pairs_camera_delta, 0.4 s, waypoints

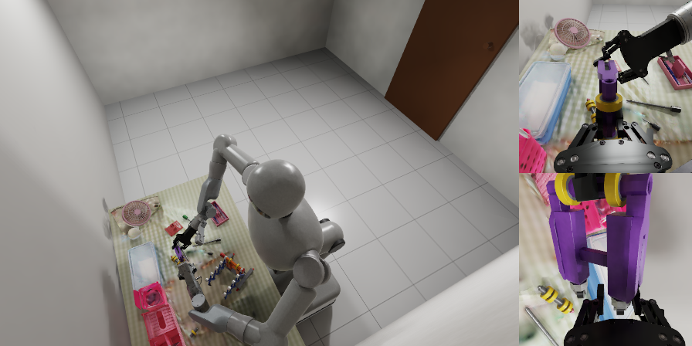R -425 387 1469, -63 77 -6, -62 -55 -56, 32. L -367 449 1385, -48 -42 77, 86 -41 31, 15. Camera 1615, 0 -61 -79

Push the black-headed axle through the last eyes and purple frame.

R: position x=+12 y=-29 z=+14 rotation rx=+0.1 ry=+0.3 rz=+0.3 grip=+1 | L: position x=+0 y=+1 z=+0 rotation rx=-0.1 ry=+0.1 rz=+0.0 grip=-15
